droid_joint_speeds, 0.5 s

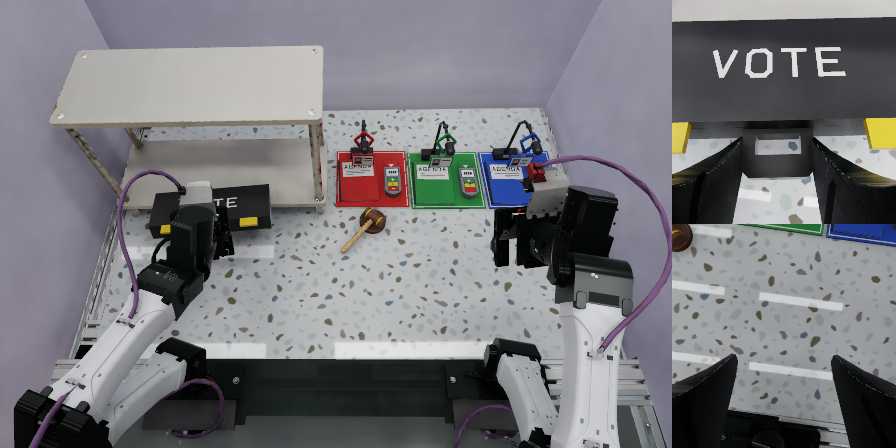R joints -10 43 60 -61 -13 -13, 198 -311 240, 73 10 -68, 13 -99 0, 75. L joints -19 48 30 -16 -24 -12, 274 275 144, 85 13 -51, 12 -99 -5, 54. Camera -176 -5 964, 49 2 -87, 0 -100 -2

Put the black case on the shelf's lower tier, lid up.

[0.00, 0.00, 0.00, 0.00, 0.00, 0.00, 0.12, 0.19, 0.00, -0.08, 0.14, 0.18, 0.14, 0.85]
